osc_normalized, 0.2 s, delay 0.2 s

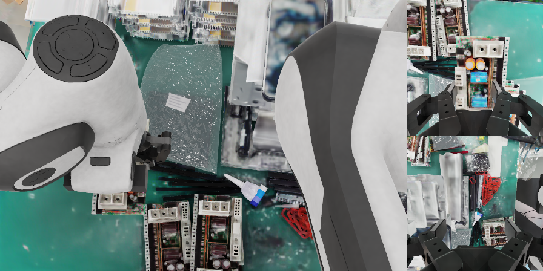R 338 -157 321, 0 -1 -100, -100 2 0, 85. L 326 137 150, 0 0 -100, -9 100 0, 49. Camera 118 8 874, 33 3 -94, 9 -100 0

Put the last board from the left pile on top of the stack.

[0.000, 0.000, 0.000, 0.000, 0.000, 0.000, -1.00, 0.122, 0.086, -0.003, -0.001, 0.005, -0.004, 0.80]
